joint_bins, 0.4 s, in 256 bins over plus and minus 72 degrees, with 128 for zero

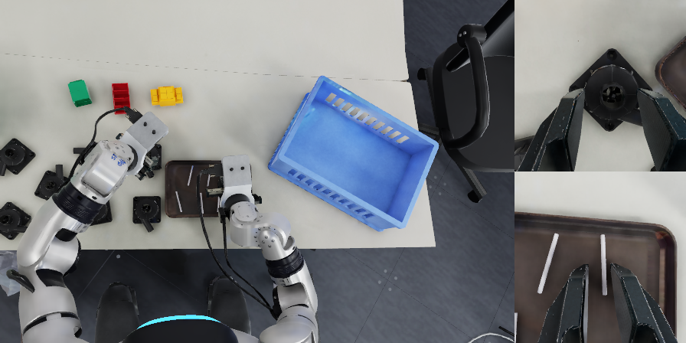R joints -27 -21 11 -20 76 68 -62, 300 -104 13, 62 5 -78, 8 -100 -1, 16. L joints -69 29 -38 17 -30 79 -21, 351 58 31, 29 -29 -91, -71 -71 0, 38. Camera 141 3 860, 20 -19 -96, -6 -98 18

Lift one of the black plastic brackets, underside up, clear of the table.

128 127 127 127 129 128 128 0 128 128 128 128 128 128 128 0
